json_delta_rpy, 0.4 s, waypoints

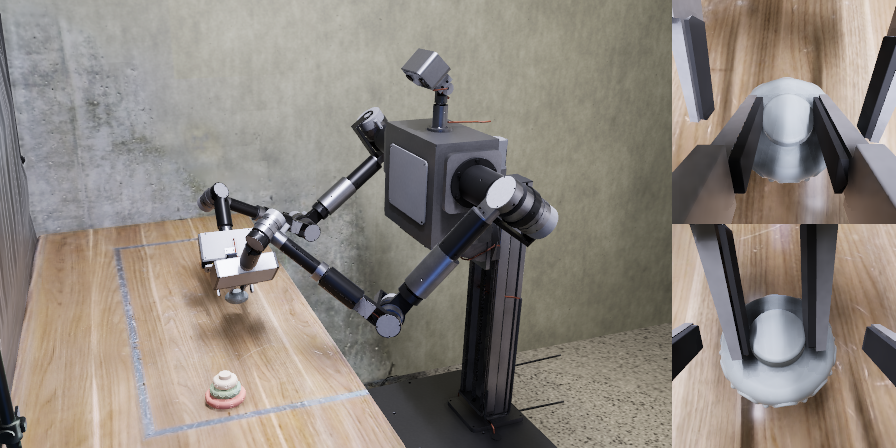R 640 -5 81, 4 71 -71, 100 -5 0, 79. L 638 6 88, 4 -70 -71, -100 -6 0, 24. Base. Head 0 46. Camera 939 1591 849, -32 -88 -34, -94 34 0

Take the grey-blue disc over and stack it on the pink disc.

{"right": {"position": {"x": -2.0, "y": 4.1, "z": -7.3}, "rotation": {"roll": -0.1, "pitch": 0.0, "yaw": 0.4}, "grip": 0.97}, "left": {"grip": 0.00}, "head": {"pan": 0.0, "tilt": -0.1}}
